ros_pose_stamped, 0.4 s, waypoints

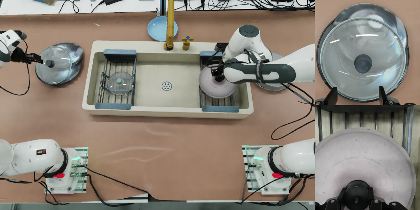R 423 -291 131, -1 0 -100, -4 -100 0, 37. L 499 688 181, 26 -11 -96, -4 -99 10, 66. Camera -38 30 1035, 32 1 -95, 0 -100 -2
right_pose: {position: {x: 0.4228, y: -0.2907, z: 0.1309}, orientation: {x: 1.000, y: -0.022, z: -0.003, w: 0.000}}
right_gripper: {position: 0.0368}
left_pose: {position: {x: 0.4993, y: 0.6879, z: 0.1811}, orientation: {x: 0.990, y: -0.016, z: 0.131, w: 0.052}}
left_gripper: {position: 0.0655}

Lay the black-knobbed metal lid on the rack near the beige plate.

right_pose: {position: {x: 0.4228, y: -0.2907, z: 0.1315}, orientation: {x: 1.000, y: -0.022, z: -0.002, w: -0.002}}
right_gripper: {position: 0.0661}
left_pose: {position: {x: 0.5033, y: 0.6858, z: 0.1711}, orientation: {x: 0.990, y: -0.015, z: 0.130, w: 0.053}}
left_gripper: {position: 0.0654}
